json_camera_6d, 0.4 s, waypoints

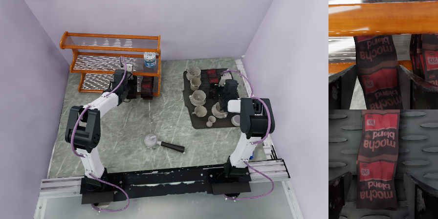R 314 -108 1101, -5 -51 86, 100 -4 3, 79. L -195 -125 1047, 9 -42 90, 99 9 -5, 60. Camera 957, 0 -45 -89
{"right": {"position": [0.314, -0.108, 1.101], "rotation": [-0.023, -0.862, -0.507, 0.998, -0.045, 0.032], "gripper": 0.079}, "left": {"position": [-0.195, -0.125, 1.047], "rotation": [0.061, -0.904, -0.424, 0.994, 0.092, -0.052], "gripper": 0.060}}

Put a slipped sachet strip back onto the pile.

{"right": {"position": [0.314, -0.108, 1.101], "rotation": [-0.023, -0.862, -0.507, 0.998, -0.045, 0.032], "gripper": 0.078}, "left": {"position": [-0.199, -0.132, 0.998], "rotation": [0.024, -0.897, -0.442, 0.999, 0.039, -0.025], "gripper": 0.039}}
